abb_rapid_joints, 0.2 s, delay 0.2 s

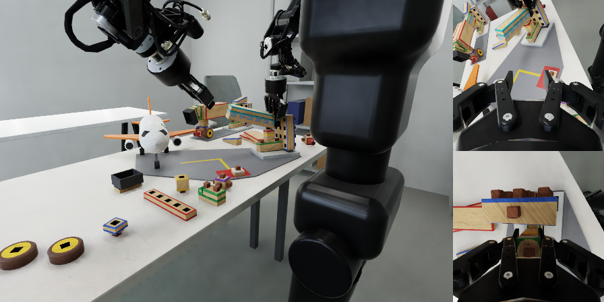R joints 114 -13 -57 95 120 -35 2, 325 -236 122, 5 -18 -98, -83 54 -14, 32. L joints -91 59 34 -97 125 27 -28, 317 142 234, 14 -81 -57, -92 10 -37, 50. Camera -131 587 296, 62 -73 -29, -77 -64 0
T_ROB_R: MoveAbsJ [113.8,-13.2,-56.6,95.5,120.2,-35.2,1.9], vmax, fine, tool0;
T_ROB_R: g_MoveTo 32.4;
T_ROB_L: MoveAbsJ [-91.2,58.6,33.5,-96.9,124.8,27.0,-27.6], vmax, fine, tool0;
T_ROB_L: g_MoveTo 50.0;

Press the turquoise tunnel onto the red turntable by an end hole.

T_ROB_R: MoveAbsJ [111.1,-3.9,-61.9,78.3,113.5,-42.1,-23.2], vmax, fine, tool0;
T_ROB_R: g_MoveTo 0.0;
T_ROB_L: g_MoveTo 51.9;
